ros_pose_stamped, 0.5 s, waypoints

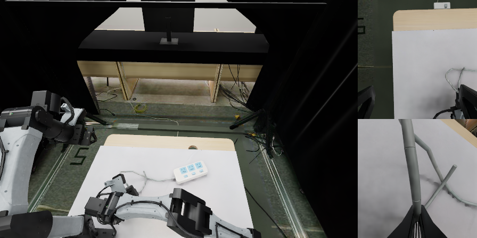R 181 180 60, 73 3 -68, 38 -84 38, 6. L 270 346 307, 44 -3 -90, -2 -100 3, 98. Camera -102 -49 815, 70 4 -71, 6 -100 0
right_pose: {position: {x: 0.1805, y: 0.1802, z: 0.0598}, orientation: {x: 0.879, y: 0.263, z: 0.385, w: 0.100}}
right_gripper: {position: 0.0062}
left_pose: {position: {x: 0.2699, y: 0.3460, z: 0.3068}, orientation: {x: 0.973, y: -0.005, z: 0.228, w: 0.015}}
left_gripper: {position: 0.0982}

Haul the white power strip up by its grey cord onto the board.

right_pose: {position: {x: 0.1795, y: 0.1809, z: 0.0450}, orientation: {x: 0.891, y: 0.267, z: 0.355, w: 0.094}}
right_gripper: {position: 0.0000}
